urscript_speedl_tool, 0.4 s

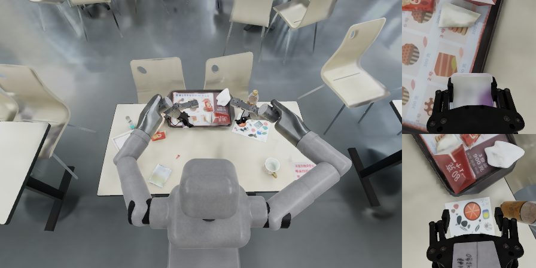R 223 1020 654, -33 81 49, 45 -32 83, 69. L -60 1131 679, 50 85 17, 31 0 -95, 52. Camera 1198, 1 89 46, 100 -1 0

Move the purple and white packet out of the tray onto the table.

speedl(in_tool([0.000, 0.000, 0.000, 0.00, 0.00, 0.00]), a=5) # right
rq_move(2) # right
speedl(in_tool([0.047, 0.132, 0.032, 0.00, 0.00, 0.00]), a=5) # left
rq_move(215) # left
